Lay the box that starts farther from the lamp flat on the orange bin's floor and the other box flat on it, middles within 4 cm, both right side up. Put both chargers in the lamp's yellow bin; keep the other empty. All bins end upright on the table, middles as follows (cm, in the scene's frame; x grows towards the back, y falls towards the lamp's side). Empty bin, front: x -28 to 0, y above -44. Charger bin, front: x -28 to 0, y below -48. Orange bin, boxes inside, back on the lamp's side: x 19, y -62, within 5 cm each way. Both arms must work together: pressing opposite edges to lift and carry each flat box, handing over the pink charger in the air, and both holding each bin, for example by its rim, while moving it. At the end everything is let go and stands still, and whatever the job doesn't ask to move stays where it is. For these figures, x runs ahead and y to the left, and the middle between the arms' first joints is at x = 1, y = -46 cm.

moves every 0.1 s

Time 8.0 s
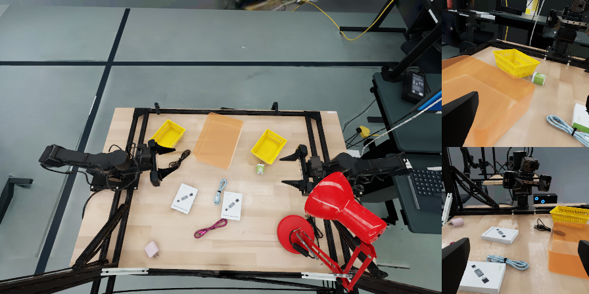C565 R555679315400502502502503600080 L454687326597511522523487404080

L501502498501501502500
L502508492502504508500
L503516485504509516500
L503524479506513523500
L500529474508516528500
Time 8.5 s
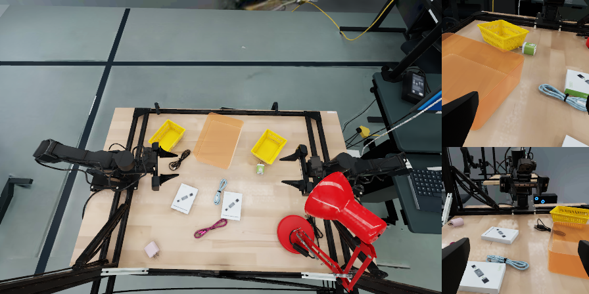C565 R555679315400502502502503600080 L455694320594534510512497401080

L496533470508519532500
L491535470507520535500
L486534470506520535500
L482530472505519533500
L480526477504516530500
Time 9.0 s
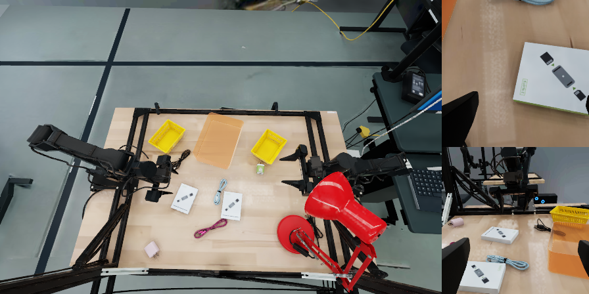C565 R555679315400502502502503600080 L448710306558581491478505403080

L480521481502514526500
L484514486501511520500
L490508491501506513500
L496503497501502505500
hold
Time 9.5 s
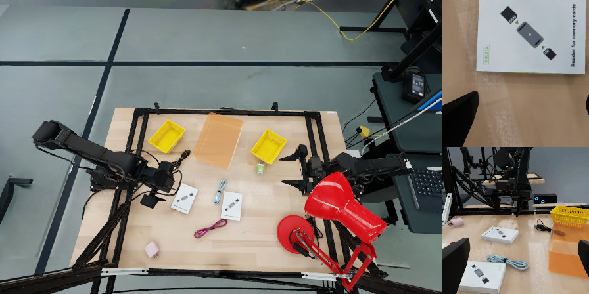C565 R555679315400502502502503600080 L442715301535593486465499406080

hold
hold
hold
R500498500
R499494501500500498500
R498488501499500496500
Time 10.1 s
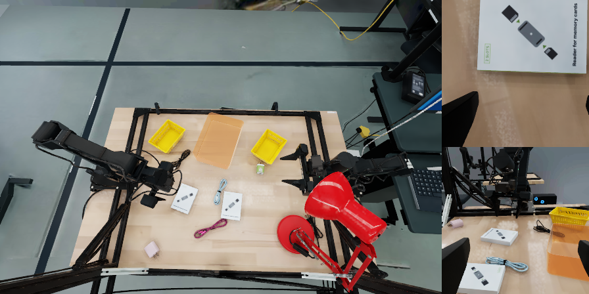C565 R555677315400503502502503600080 L442715301535593486465499406080

R497482502499501495500
R494477502499501493500
R490473503498501492500
R485471502498501491500
R480470503498501490500
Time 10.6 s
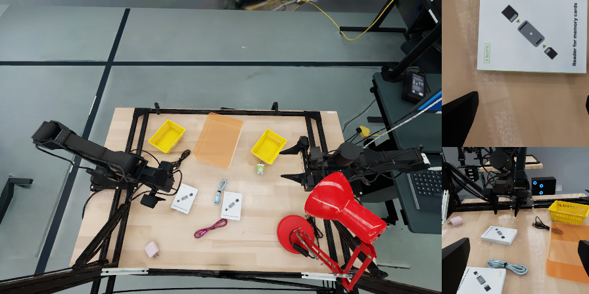C565 R550664316401517503504505600080 L442715301535593486465499406080

R475471503497502489500
R470474505497502488500
R466477504496501489500
R463481506497502489500
R461485505497502490500
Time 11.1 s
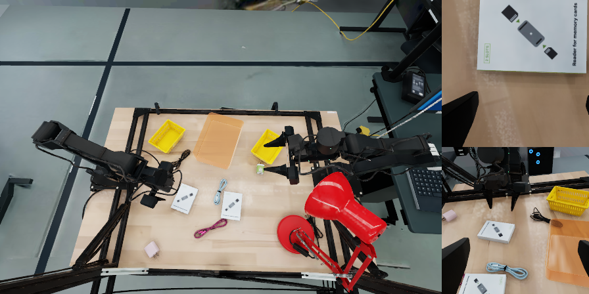C565 R533654318408538505509509599080 L442715301535593486465499406080

R461491507496503490500
R463495507496502491500
R468498507497502492500
R473500506498501493500
R479501504499501495500
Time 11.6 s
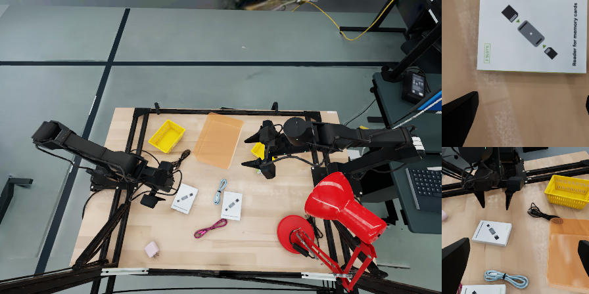C565 R517652321414551506514511598080 L442715301535593486465499406080

R488502503499501497500
R495501501
R499501500
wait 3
R498501499
R492504498499500498500
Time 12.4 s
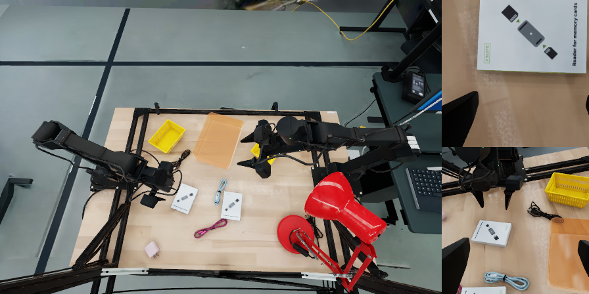C565 R514653321415553506515512598080 L442715301535593486465499406080

R483509496498501496500
R475514493498502494500
R468520489498502492500
R464525487498503491500
R460532483498503490500
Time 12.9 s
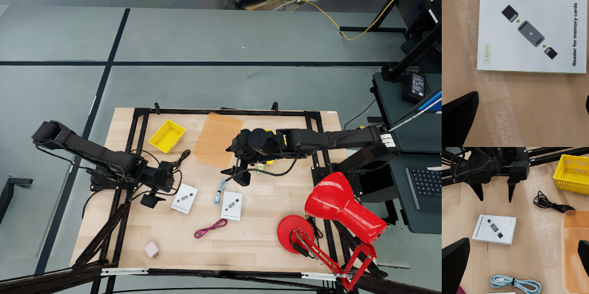C565 R499663315423563507519513597080 L442715301535593486465499406080

R459539479499503489500
R460545477499504488500
R462550475500504488500
R465554473501504489500
R469556473502504490500
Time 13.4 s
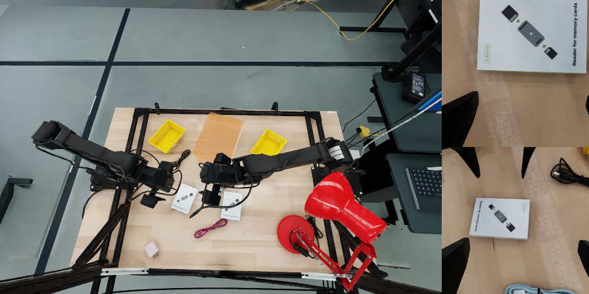C565 R481688303438577512528507596080 L442715301535593486465499406080

R475556473502503491500
R481554474502503492500
R486548478502503493500
R490541482502502494500
R494531487502501496500
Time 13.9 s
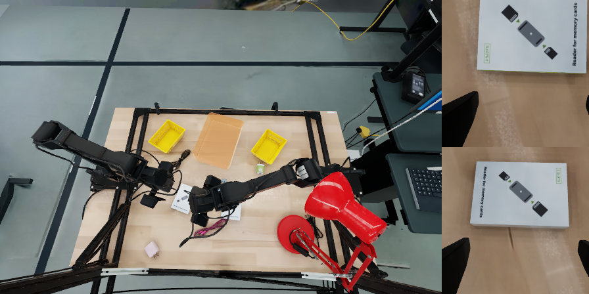C565 R474713291449584518532499595080 L442715301535593486465499406080

R497518492
R498506497
hold
hold
hold
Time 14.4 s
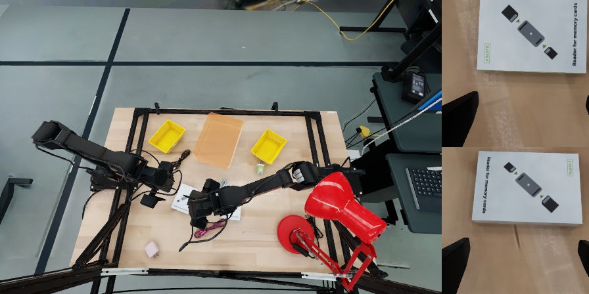C565 R473716290449584519532498595080 L442715301535593486465499406080

hold
hold
R499503501500501500460 L501503499499501500460
R498504502500501500460 L502505499499501499460
R497506502500501500460 L502508499500500500465
R497506502500501501460 L502509498500500500484
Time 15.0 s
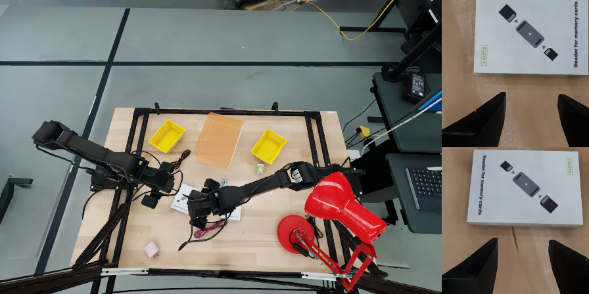C565 R473718290449584519533498594027 L443717301535593485464499407036

R496507503500501501464 L503509499499501499494
R497508503500501501481 L503509499
R497510502 L503511499
R497513501 L502513499
R498512501 L502511499
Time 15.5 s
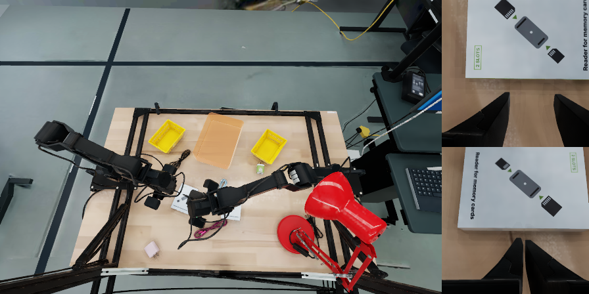C565 R471722291449583520534499594000 L444723300536592484463498407033

R498512501 L503511499
R497512502 L503513499
R497512502 L503512499
R496508502 L505506498
R495503502 L506502498
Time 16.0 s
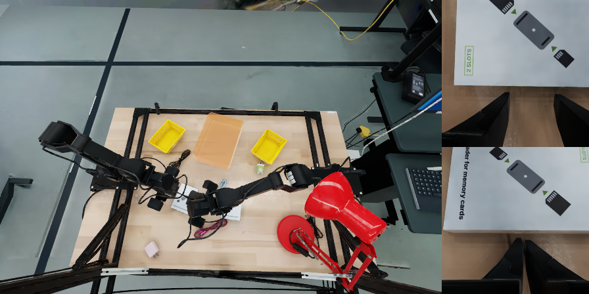C565 R470727292449583520535499594000 L445727300535592484463498407033

R494500502 L507500498
R494499502 L507500498
R494499502 L506500498
R494499502 L506499497
R495499503 L506498498
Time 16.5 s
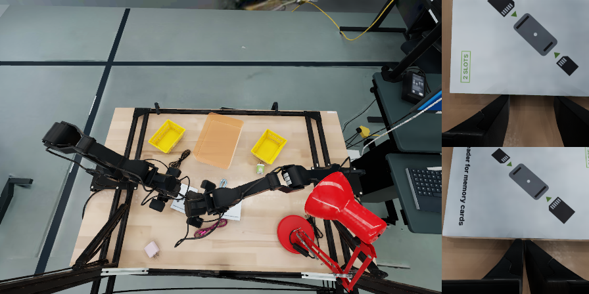C565 R468728292450585519534498594000 L446729300533593485463498407033

R497499503 L505497498
R497492503 L505490498
R498488503 L504484499
R498489503 L505487499
R498487503 L505487498
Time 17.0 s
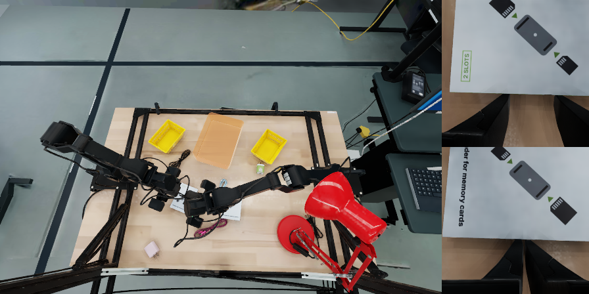C565 R468726292451585519534498594000 L446726300533593485464498407033

R498483503 L504484499
R497480503 L504481499
R497481503 L504483499
R497487503 L504489499
R498493503 L504494499
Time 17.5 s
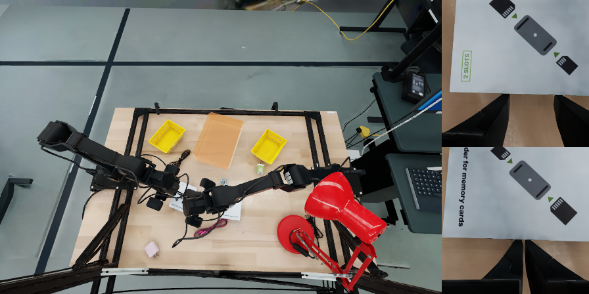C565 R468721292451585519533498594000 L446720299533593485463498407033

R498496503 L504497499
R497495503 L504497499
R497495503 L504497499
R497495503 L504497499
R497495503 L503497499
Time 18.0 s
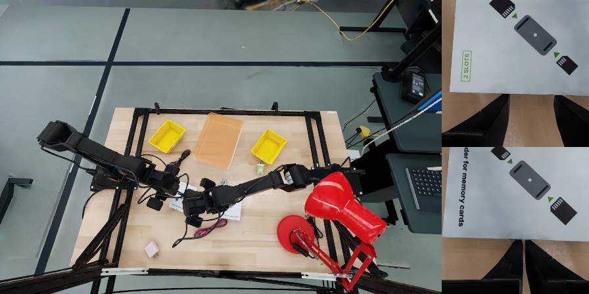C565 R468721292451585519533498594000 L446720299533593485463498407033

R497495503 L503497499
R497495503 L504497499
R497495503 L504497499
R497496503 L504497499
R497496503 L504496499
R497496503 L503497499
R497495503 L504496498
R497495503 L504497499
R499492507500502502500 L506493503500501498500
R501488510500503502500 L508490507499502497500
R502487513500503502500 L510488510499502497500
R503487512501503502500 L509488510500502497500
R503487513501503502500 L509487510500502498500
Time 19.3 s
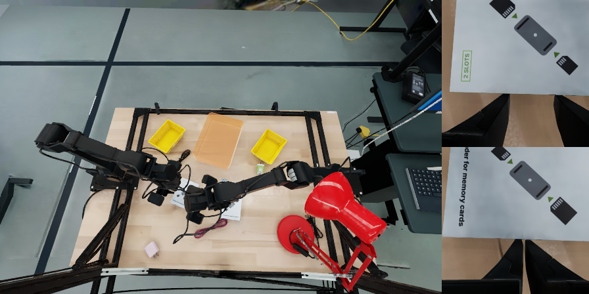C565 R470717295451585521536498593000 L449717304534593484461498408033

R502488511500503502500 L509488509499502498500
R502489512500503502500 L509488509499503498500
R502488512500503502500 L509488509499503497500
R503488512500503501500 L510488510500503497500
R503487513500503502500 L510488510500502498500
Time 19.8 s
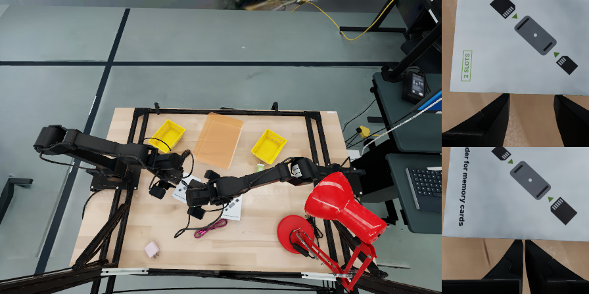C565 R472713300452584523540498592000 L451712309534592482457498410033

R503487513500503502500 L510487509500502497500
R502487513500503502500 L510487510499502497500
R502488513500503501500 L509488510499503498500
R502487513501503502500 L509488510499503498500
R503489513501504502500 L510491511500503498500
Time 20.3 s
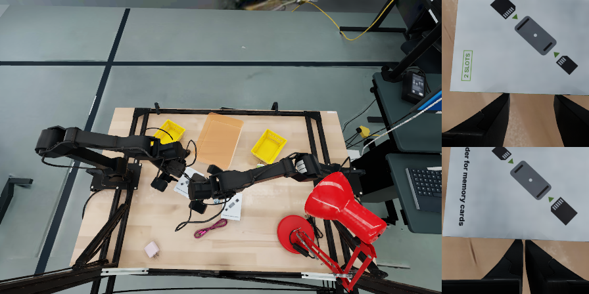C565 R475709304452584525543498590000 L454708314534592480454497411033

R503492514500504501500 L510493511500503498500
R503493515500504501500 L510494512500503498500
R503493515500503501500 L510494512500503498500
R504493514500503501500 L511494512500503498500
R504493514500504501500 L511494512500503497500
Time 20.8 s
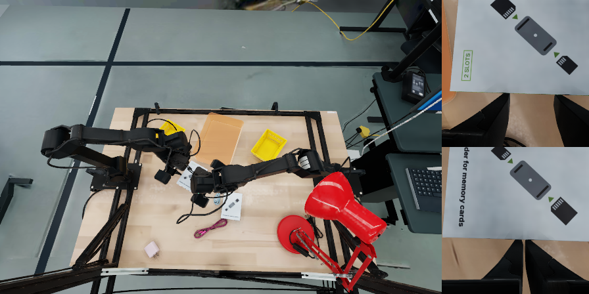C565 R478707310455585527547497588000 L457707321533592479450498413033

R503493515500504501500 L511494512499503497500
R502494513500503501500 L510494510499503498500
R503495513500503501500 L510495510500503498500
R503495514500504501500 L510496511500503498500
R503496515500504501500 L510497512500504498500
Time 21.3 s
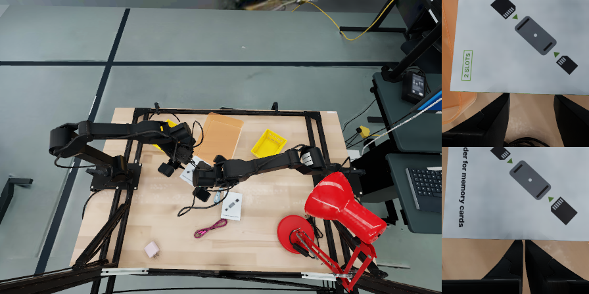C565 R480707315457586529552497586000 L460706327533592477446498416033

R503496515499504501500 L511496512500504498500
R504496515499503501500 L511496512500503498500
R503495515500503501500 L510497512499503498500
R503496515500504501500 L510497511499504498500
R503496514500504501500 L511497511500504498500
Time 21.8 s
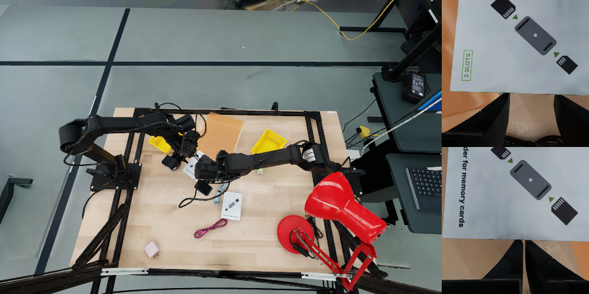C565 R483706321460587530556498583000 L464706334532591475442498419033

R501496510 L508497506
R501496510 L508497507499502499500
R502496513500503501500 L509497509499503499500
R504496515500504501500 L511497512500503498500
R504496514499504501500 L511498511500504498500
